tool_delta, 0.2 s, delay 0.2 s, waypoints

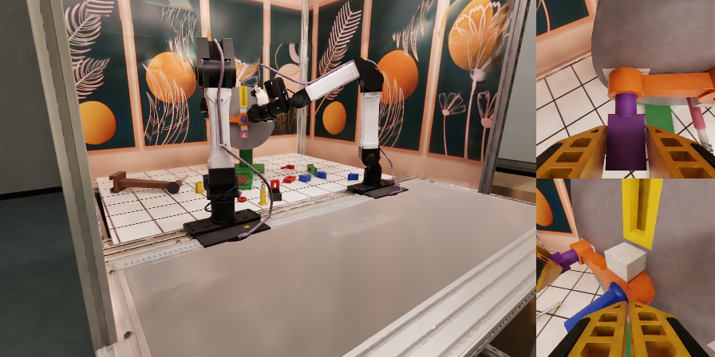R -75 75 1213, -69 27 67, 69 -1 72, 0. L -200 81 1185, 0 67 74, 100 -1 1, 30. Camera 328, 0 26 96, 100 0 0

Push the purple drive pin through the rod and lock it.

R500508501496501500500 L505501501500491498489
